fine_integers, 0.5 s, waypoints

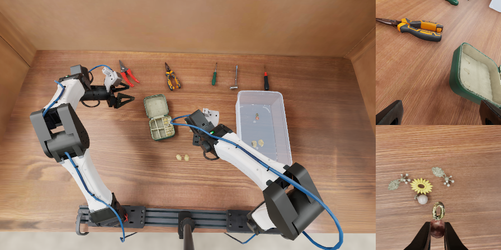R 301 -68 74, 40 -3 -92, -9 -100 -1, 13. L 470 255 95, 33 -81 -48, -86 -47 20, 68. Camera 31 -4 857, 37 1 -93, 3 -100 0
30077,-6845,7427,30611,-1384,6379,1302,47049,25516,9508,19994,-10406,10093,6821

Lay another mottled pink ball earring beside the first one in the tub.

36779,-18035,15832,30808,-386,7313,984,47068,25524,9528,19993,-10411,10098,6877
